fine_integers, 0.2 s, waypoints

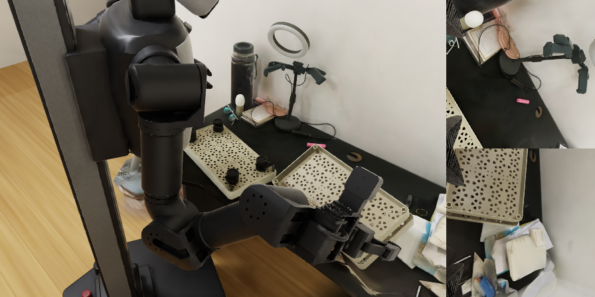R 383 -452 248, 78 28 -56, 36 -93 3, 92. L 269 335 233, 79 -22 -57, -27 -96 1, 92. Camera -92 -861 886, 25 75 -61, 95 -32 0
38304,-45186,24821,-26050,-5087,-13840,9240,26863,33467,23296,26525,-3536,13827,9240

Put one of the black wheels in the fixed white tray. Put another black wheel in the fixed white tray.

38304,-45186,24821,-26050,-5087,-13840,9240,27049,33527,22530,26525,-3536,13827,9240
